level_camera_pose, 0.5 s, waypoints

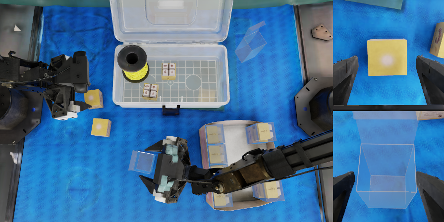R -48 612 -13, -80 58 15, 18 0 98, 62. L -217 604 172, 39 92 5, 12 0 -99, 56. Camera 678, 0 98 20, 100 0 0
R488653247420558515518500598062 L446651293539592505512500401056

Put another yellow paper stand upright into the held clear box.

R489652247420557515518499598062
